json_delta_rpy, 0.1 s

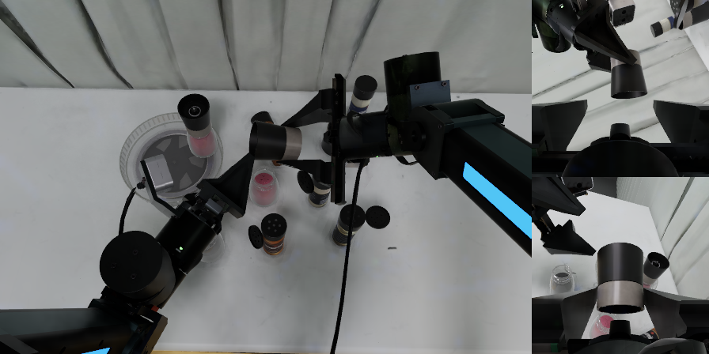R 443 -16 225, 15 87 -47, 96 -2 27, 50. L 390 47 243, 85 -53 2, 24 34 -91, 79. Camera 149 1 719, 44 2 -90, 3 -100 -1

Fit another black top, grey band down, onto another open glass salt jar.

{"right": {"position": {"x": -1.2, "y": 2.2, "z": -0.7}, "rotation": {"roll": 0.5, "pitch": 1.0, "yaw": -0.7}, "grip": 0.38}, "left": {"grip": 0.95}}
